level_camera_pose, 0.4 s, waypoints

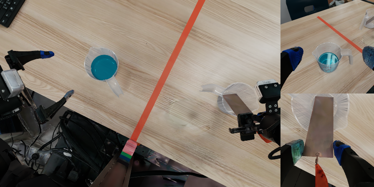R 275 628 6, -5 98 20, 99 2 15, 43. L -176 551 106, 85 23 48, 49 3 -87, 92. Camera 752, 0 99 11, 100 0 0
R569657252495598520599502515043 L456638276585523548549503413092

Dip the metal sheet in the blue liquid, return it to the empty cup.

R569658252496598520599501516058
